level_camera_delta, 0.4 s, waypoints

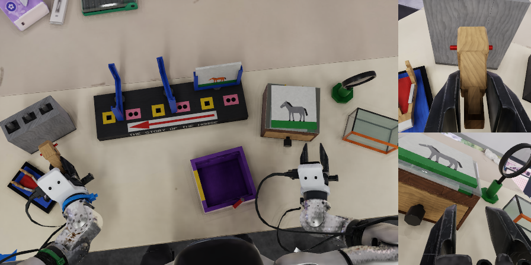R 261 883 220, 9 16 98, 92 -39 -2, 28. L -312 868 180, -52 34 79, 81 -9 57, 21. Camera 958, 0 96 28, 100 0 0

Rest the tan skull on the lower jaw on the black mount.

R545518497490522525499 L452510466491468502479
